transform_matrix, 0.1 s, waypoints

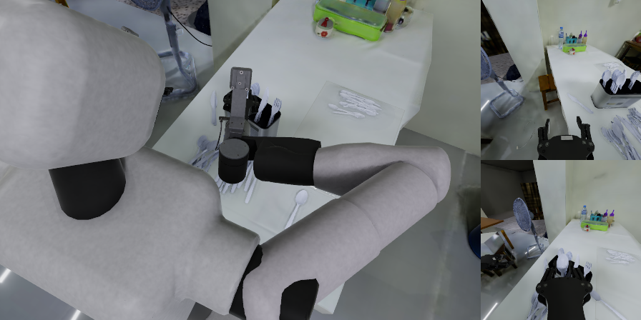R 450 23 248, 90 34 -27, 34 -94 -7, 30. L 465 314 146, 77 -24 -59, -28 -96 3, 70. Camera -64 -215 839, 47 22 -85, 43 -90 0
right matrix: 0.279 0.336 0.900 0.450 0.025 -0.939 0.343 0.023 0.960 -0.074 -0.270 0.248; gripper: 0.030
left matrix: 0.573 -0.283 0.769 0.465 -0.148 -0.959 -0.242 0.314 0.806 0.025 -0.591 0.146; gripper: 0.070

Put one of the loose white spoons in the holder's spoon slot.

right matrix: 0.207 0.320 0.925 0.461 0.003 -0.945 0.326 0.037 0.978 -0.064 -0.197 0.255; gripper: 0.000
